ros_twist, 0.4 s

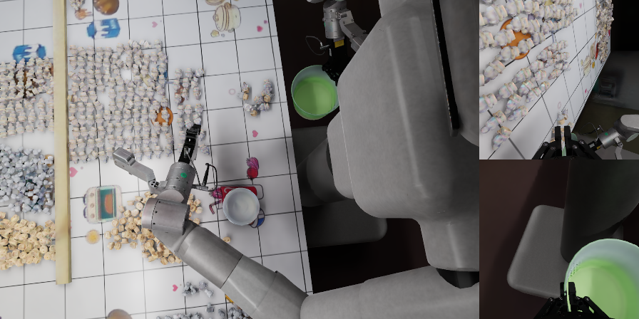R -57 -248 -17, -14 73 -67, 97 22 4, 3. L 353 -123 99, -23 -81 -54, -19 -51 84, 4. Camera 274 110 898, -2 -18 -98, -99 12 0

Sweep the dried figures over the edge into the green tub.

right_twist: {linear: {x: -0.004, y: 0.014, z: -0.130}, angular: {x: -0.01, y: 0.05, z: -0.18}}
right_gripper: {position: 0.000}
left_twist: {linear: {x: -0.133, y: -0.227, z: -0.058}, angular: {x: -0.03, y: 0.21, z: 0.33}}
left_gripper: {position: 0.000}
